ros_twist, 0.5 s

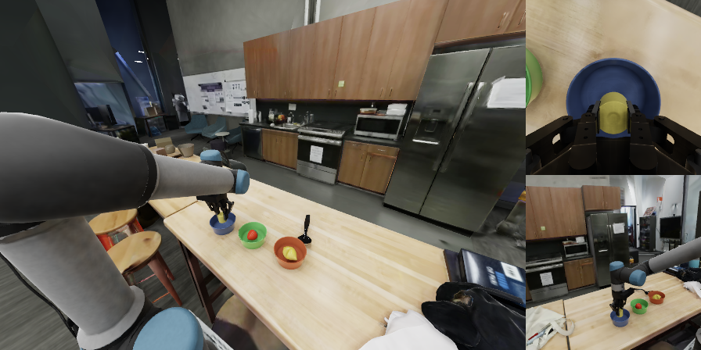R 399 228 72, 0 0 -100, -21 98 0, 26. Camera -36 -260 576, 77 46 -44, 50 -87 -5

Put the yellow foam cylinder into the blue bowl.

twist: {linear: {x: 0.001, y: 0.000, z: -0.051}, angular: {x: 0.00, y: 0.00, z: 0.00}}
gripper: {position: 0.000}
